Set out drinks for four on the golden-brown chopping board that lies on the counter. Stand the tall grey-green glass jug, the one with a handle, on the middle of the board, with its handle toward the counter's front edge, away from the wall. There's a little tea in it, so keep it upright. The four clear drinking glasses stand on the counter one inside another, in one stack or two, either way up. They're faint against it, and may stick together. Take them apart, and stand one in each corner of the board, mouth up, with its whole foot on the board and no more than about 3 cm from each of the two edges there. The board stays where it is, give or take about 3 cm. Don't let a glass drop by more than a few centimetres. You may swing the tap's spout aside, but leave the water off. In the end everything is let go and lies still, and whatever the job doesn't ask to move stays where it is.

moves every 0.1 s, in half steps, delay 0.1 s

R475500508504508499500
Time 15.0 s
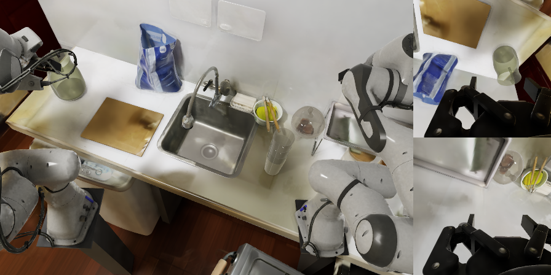C557 R626708442503588547400501505089e603664294 L361708452502588547400501504088e370664303

R448500516508516499500
R423502523514522498500
R408506523518526499500
R410506519518526499500
R411508514520528499500
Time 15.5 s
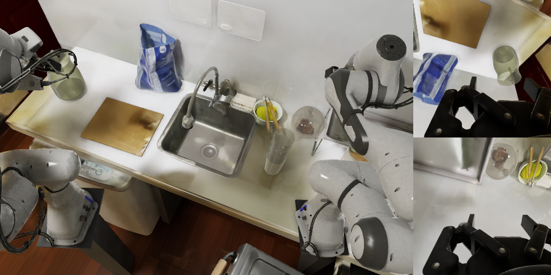C557 R614708445511586550401502517089e600665294 L361708452502588547400501504088e370664303

R412510510520528499500
R411512510520528499500
R436508506516522499500
R436512504516522497500
R432514503518524497500
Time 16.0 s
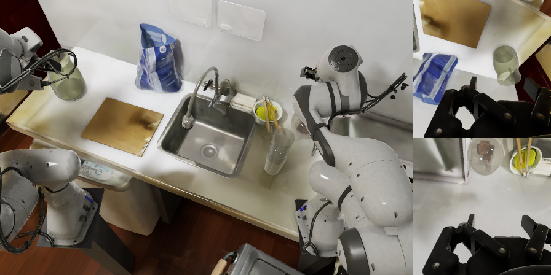C557 R598711447521581555405502532089e595667292 L361708452502588547400501504088e370664303

R421518502520526497500
R441514501516522497500
R443514499515522495500
R439516500515526495500
R427518500517528495500
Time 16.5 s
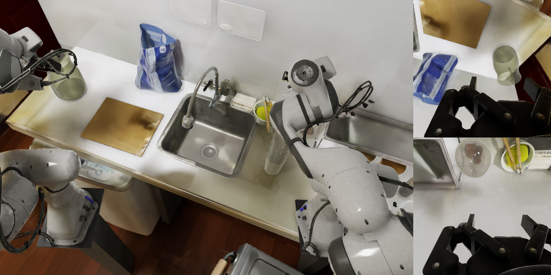C557 R584716446530575558410502544089e589670292 L361708452502588547400501504088e370664303

R444510503514522496500
R443514499513524494500
R440520493511528494500
R427528487511532492500
R442520491509526492500
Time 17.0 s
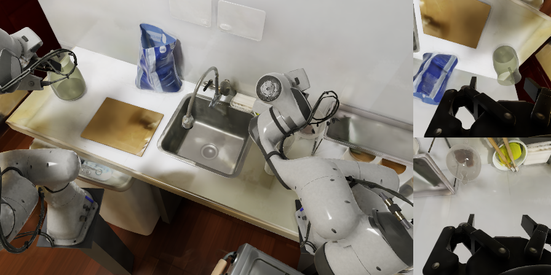C557 R571722445541568560417500556089e581673292 L361708452502588547400501504088e370664303

R443524487509526492500
R443530483509528492500
R433540476511530492500
R447528482509524492500
R450532480509526491500
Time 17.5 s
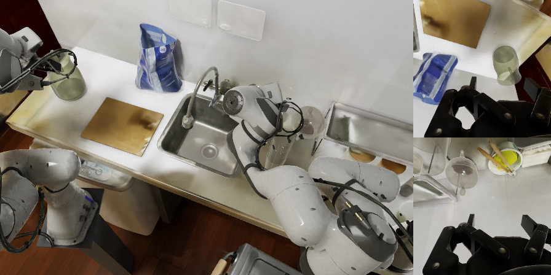C557 R560729441553562558426500567089e572678294 L361708452502588547400501504088e370664303

R451538475509528491500
R444548468510532488500
R456536477509526491500
R459540472508526489500
R464546467510528488500
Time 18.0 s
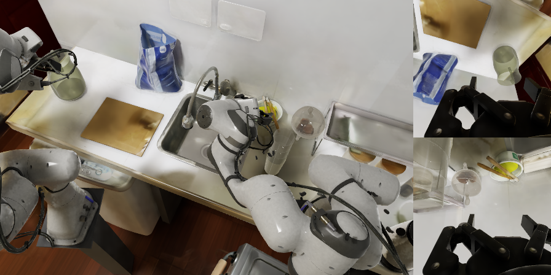C557 R552738436564556553436501577089e564684295 L361708452502588547400501504088e370664303

R459556458510532488500
R467542471508524489500
R473546468508526489500
R480552463508528487500
R478564453510532486500
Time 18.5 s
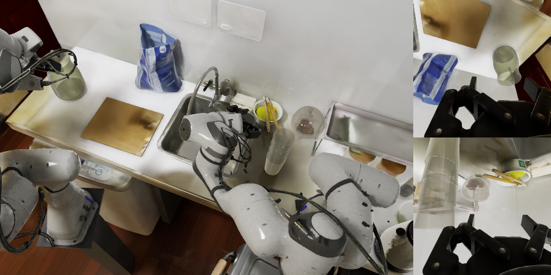C557 R547748428574550545448501585089e558691297 L361708452502588547400501504088e370664303

R480550465508524489500
R486552464508522489500
R495556458506522489500
R500568447506524487500
R498552460504520489500
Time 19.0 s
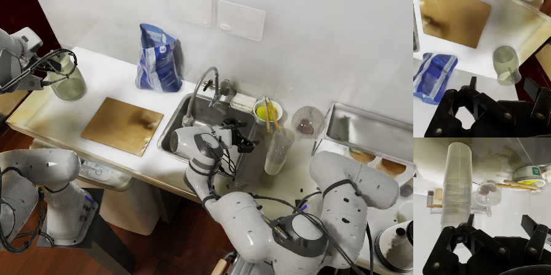C557 R546759419583543536460500591089e554697298 L361708452502588547400501504088e370664303

R504554459505516491500
R509558456503516493500
R514562449503514495500
R511552458503512495500
R512544462503508495500
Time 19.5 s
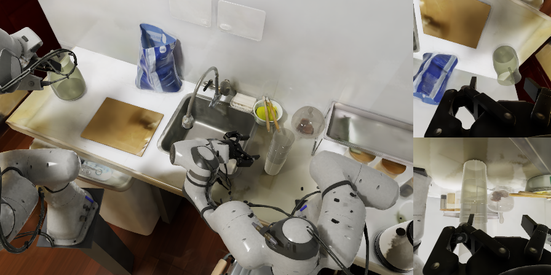C557 R548770410587539531467500594089e553702297 L361708452502588547400501504088e370664303

R513536466502506498500
R515534467
R515530469
R518526473
R517520477
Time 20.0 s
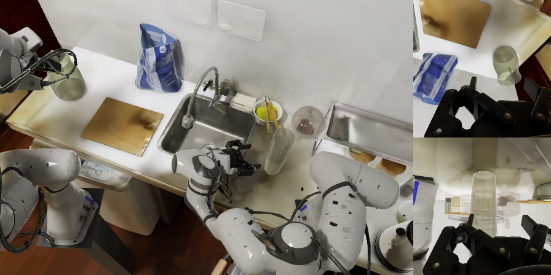C557 R550775405587538530467500595089e555705295 L361708452502588547400501504088e370664303

R515518481
R514518484
R514518484
R514518484
R510514488
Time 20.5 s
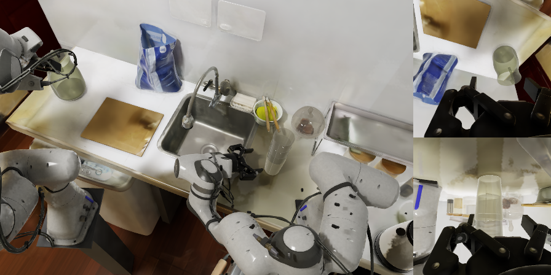C557 R552778403588538530468500595089e557705293 L361708452502588547400501504088e370664303

R507510491
R505508495
R505506495
R506506497
R506506497
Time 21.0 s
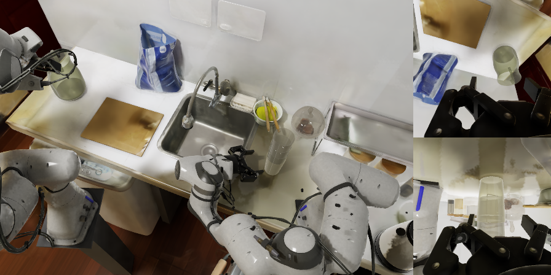C557 R553779402588538529468500595089e557706293 L361708452502588547400501504088e370664303

R504504497
R504502497
hold
hold
hold
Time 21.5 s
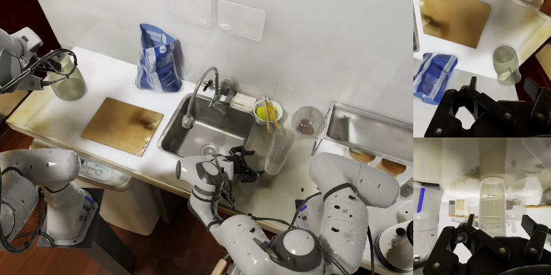C557 R554779402588538529469499595089e557707292 L361708452502588547400501504088e370664303

hold
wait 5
R513504504
R528510508
R549514514498502498500
R564518522
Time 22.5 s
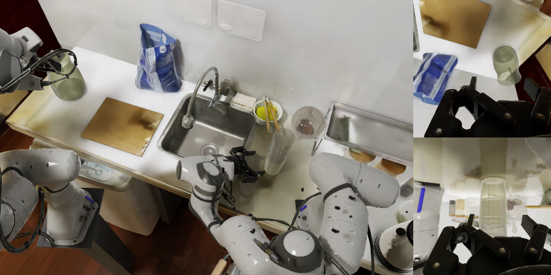C557 R556780401589537527470500596089e558708292 L361708452502588547400501504088e370664303

R572516529
R574514535
R568508534
R562504531502494502500
R549502525502494502500
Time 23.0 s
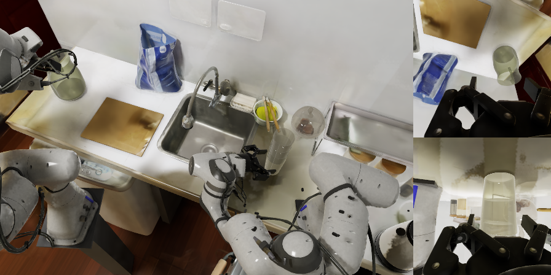C557 R568782405590537525473502596089e558708291 L361708452502588547400501504088e370664303

R538502522503494504500
R525502518503494504500
R517504518502494502500
R510504515502492502500
R508504513502492502500
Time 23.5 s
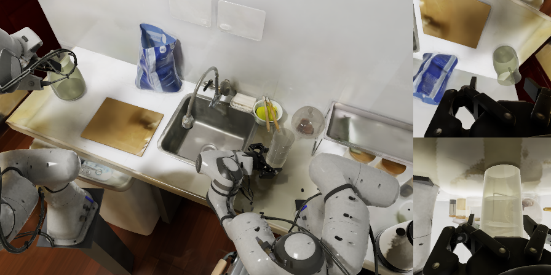C557 R572782406590537524473501596089e559709290 L361708452502588547400501504088e370664303

R506504513502492502460
R506502513502494502460
R506502511502496500460
R505500507500496500460
R505500505500498500460
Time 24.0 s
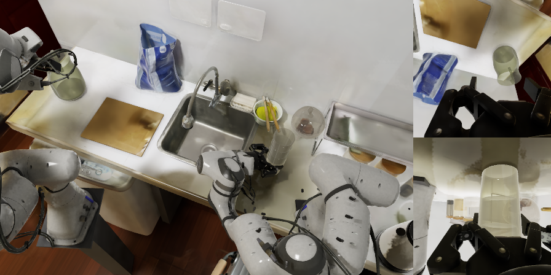C557 R573782407589537527471500596074e560709290 L361708452502588547400501504088e370664303

R503500504500498500460
R502492502500500500460
R500482500
R500466500
R500450500
R500450500
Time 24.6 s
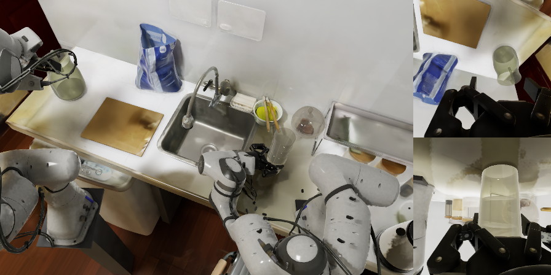C557 R573782408588538528470500595074e561709289 L361708452502588547400501504088e370664303

R500454500
R502460498
R504464497
R504466497
R504466497
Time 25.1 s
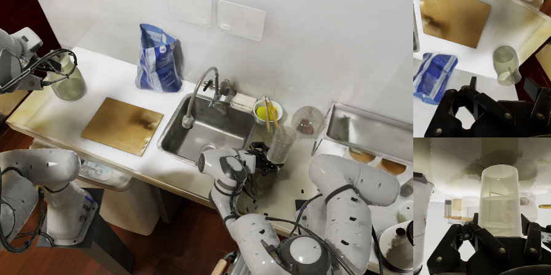C557 R573780408587539528469500595074e562708289 L361708452502588547400501504088e370664303

R504468497
R503476493
R503486493
R501494494
R499500496
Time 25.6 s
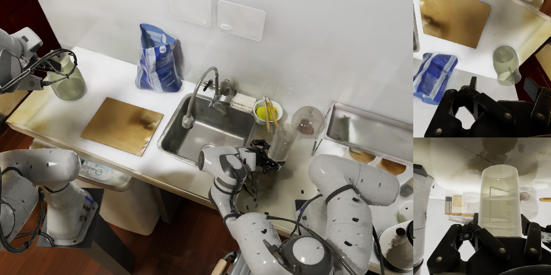C557 R573775408588538528470500595074e562707288 L361708452502588547400501504088e370664303

hold
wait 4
R476500488502492500490
R451500475502482500490
R427498463502474500490
R413498453502468502490
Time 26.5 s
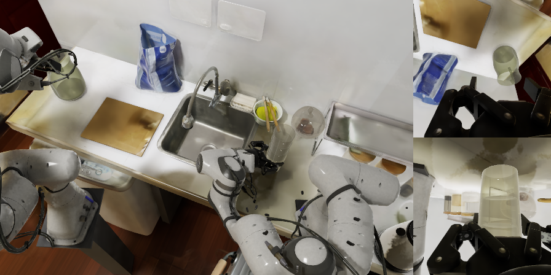C557 R569776406587537533464501593074e566707287 L361708452502588547400501504088e370664303

R413496453502470502490
R414496455502470502490
R413496461502472502490
R409498466502472502490
R431500477502480502490
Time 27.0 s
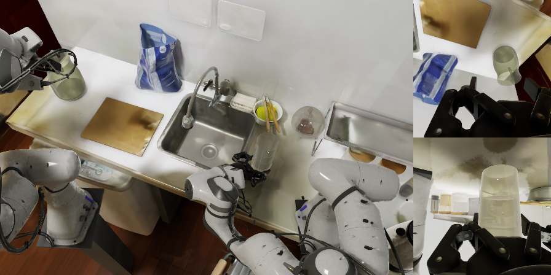C557 R552775397578538550445501584074e575706282 L361708452502588547400501504088e371664303

R428500483502480502490 L510504498496498501500
R421500486502478502490 L520508497490496500500
R407500489502472502490 L528514496486494500500
R422500492502478502490 L526510498488494500500
R417500499502474502490 L530508499486492498500
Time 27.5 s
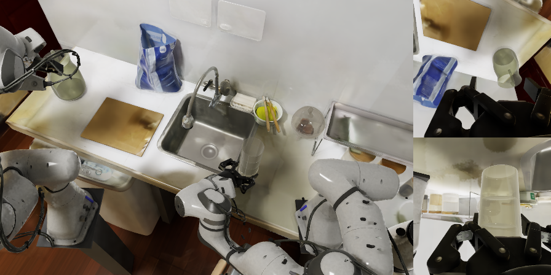C557 R539775393571538560435502576074e577706281 L362710452500590544400499502088e371663304

R410500506502472502490 L536508500481492497500
R397500513502466502490 L542508499479490495500
R417500513502472502490 L537502502483494497500
R414500518502472500490e486520502 L541504502483492495500
R407500525502470500490e481522505 L545506501481492495500
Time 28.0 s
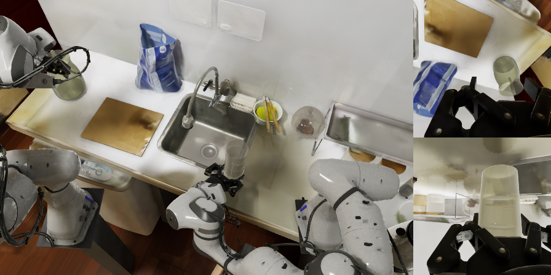C557 R526775392560538570424501565074e577707281 L367713451498593536400499498088e373659307

R393502529502466500490 L553508500477490494500
R413506526502474500490 L545504501481492495500
R411506528502474500490 L547504503481492495500
R406506533502472500490 L549506500479492495500
R393506537502466500490e466522514 L556508497475490494500
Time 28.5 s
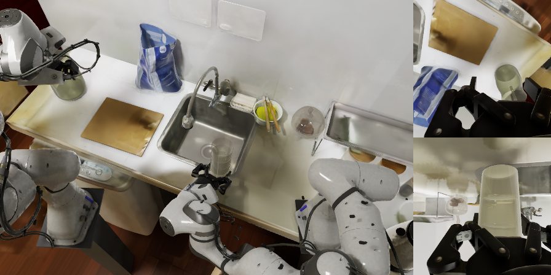C557 R512774395548539578415500552074e574707282 L373716450497597526400499493088e373654313

R414506532502474500490e470516513 L547504501481492495500
R412508532502474500490 L549506502479492495500
R406512535500472500490 L553508500477490494500
R395512537500466500490 L558510497475490494500
R414512532502472500490 L549506500481492495500
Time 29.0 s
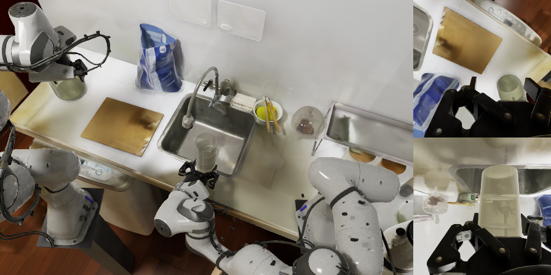C557 R497774400535538585407500538074e570708283 L380719449498599513401499488088e374649320

R412510532502472500490 L551506502479492493500
R406510535502470500490e465518520 L553506500477490494500
R393508539502466500490e459516523 L558508497474488492500
R414508532500474500490 L551504500481490495500
R412510534498474502490 L551506500479490493500
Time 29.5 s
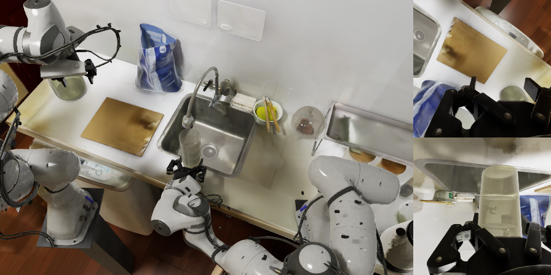C557 R484774406521537590403501523074e565710286 L387722448499600501401500483088e374644328

R404510534498470502490 L554506497479490493500
R393510537500466502490 L558508497474490492500
R413508528500474502490 L549504500481492493500
R410508533500472502490e462514528 L551504500479492493500
R404508536500470502490e458514531 L553506500479490493500
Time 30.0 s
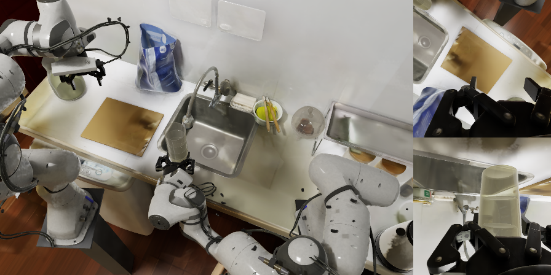C557 R471774412508538592400502508074e559710290 L393725448502599490402500479088e375641336

R393508539501466504490 L558508497477490494500
R412508530499474504490 L548504498481492495500
R410506535499472504490 L549504500481492493500
R404506536499470504490 L550504498481490493500
R393506539499466504490 L554504497478490491500
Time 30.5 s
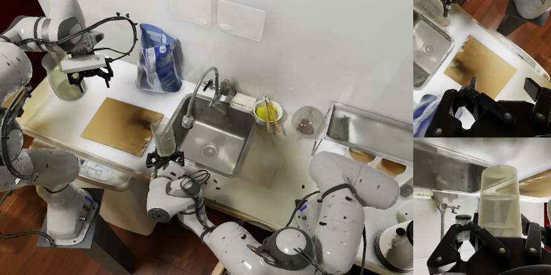C557 R458775418494538592400502492074e553711296 L400728447506598480404500474088e375638344

R412506530499472504490 L544500499483492495500
R410504535499472504490 L544500499483492495500
R405504538499470506490 L546502499481492493500
R393502541499464506490 L550502498479492493500
R412502532499472506490e456508554 L542500499483494495500
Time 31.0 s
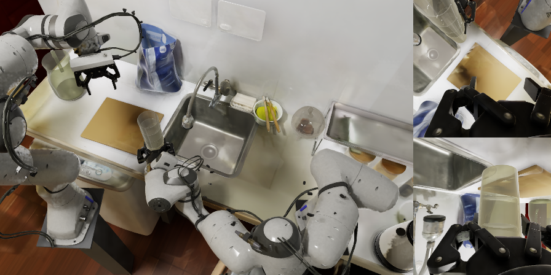C557 R445775425479538590403503476074e546713303 L406731446510595470405500469088e375637352

R409502537497472507490e453508562 L543500501483494495500
R408502535495472509490 L542500499485492492500
R406502531495470509490 L542498499485492492500
R417500525495474509490 L536498498487494494500
R425502522495476509490 L536496498487494496500
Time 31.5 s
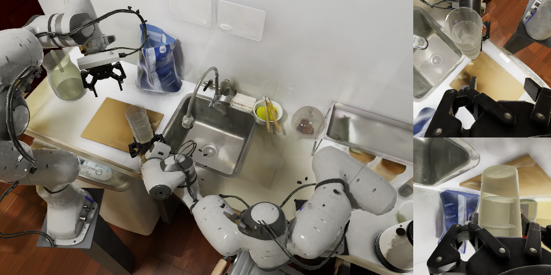C557 R434776434467538586407504463074e539714312 L411733446514592463406500466088e376636358

R432502515495480509490 L534496499487494496500
R436502508495480509490 L534494499489496496500
R440500506495482509490 L530494499489496496500
R446498503496484511490 L528492500491496495500
R453496499496486511490 L524490500493496497500
